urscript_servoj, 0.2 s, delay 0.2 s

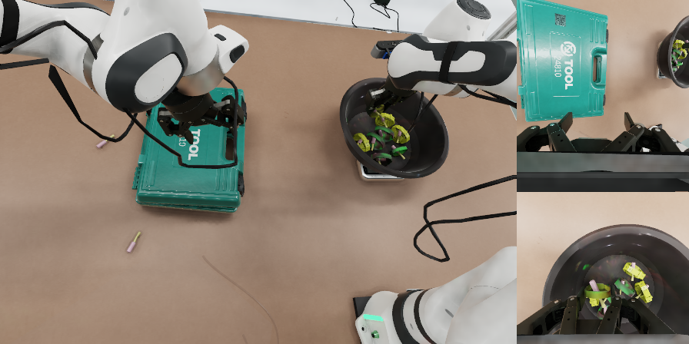R joints 40 7 -41 -132 7 140 -18, 532 -508 148, 7 -3 -100, 24 -97 5, 46. L joints -39 17 -18 -110 -15 145 -40, 355 -52 247, -2 -41 -91, -2 -91 41, 90. Camera -1 -2 851, 42 -20 -89, -6 -98 20
servoj([0.6921, 0.1267, -0.7156, -2.3082, 0.1224, 2.4516, -0.3065]) # right
rq_move(125) # right
servoj([-0.6809, 0.2933, -0.3165, -1.9178, -0.2684, 2.5247, -0.6966]) # left
rq_move(1) # left

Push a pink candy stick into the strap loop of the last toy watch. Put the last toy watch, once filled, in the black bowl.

servoj([0.5768, 0.3409, -0.6124, -2.2818, 0.3656, 2.5850, -0.5611]) # right
rq_move(238) # right
servoj([-0.7843, 0.3306, -0.2213, -1.7340, 0.0255, 2.1450, -0.9377]) # left
rq_move(0) # left
